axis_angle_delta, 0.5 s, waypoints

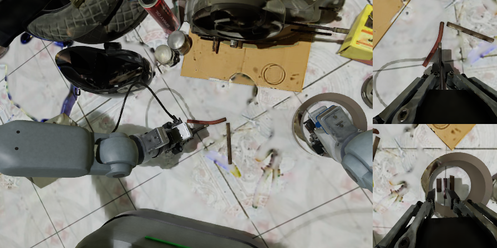R 357 -306 59, 13 13 -98, 69 -72 0, 26. L 310 34 14, 25 -38 -89, -84 -55 0, 9. Camera 334 -150 864, 0 24 -97, 14 -96 -24

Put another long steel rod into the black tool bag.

right position: 0.3 0.5 3.0; rotation: 0.49 -0.84 0.25 0.8; gripper: 2.5
left position: 0.0 0.0 1.9; rotation: -0.32 0.91 -0.26 0.2; gripper: 0.0
